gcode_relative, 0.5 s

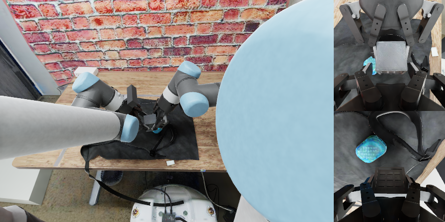R 462 93 112, -10 49 -87, -98 -21 0, 49. L 455 131 126, 12 -56 -82, -98 -21 0, 65. Camera 28 20 654, 68 2 -73, 2 -100 -1

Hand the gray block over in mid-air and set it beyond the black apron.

T1 G91 G1 X0.0 Y0.0 Z0.0 A0.0 B0.0 C0.0 S9.1
T2 G91 G1 X0.0 Y0.6 Z0.6 A0.0 B0.0 C0.0 S63.7
